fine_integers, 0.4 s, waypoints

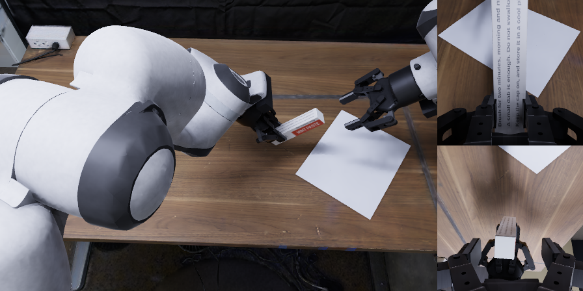R 539 -262 221, 4 69 -72, -100 -3 -8, 61. L 549 -117 124, -1 -70 -71, -100 1 0, 22. Camera 19 25 873, 54 1 -84, 2 -100 0
53876,-26166,22129,-18090,17001,6427,6075,54885,-11745,12411,17584,-17697,7199,2185

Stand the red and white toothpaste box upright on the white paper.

54869,-23978,23146,-17573,17644,7186,6079,54887,-11747,12405,17555,-17698,7207,2
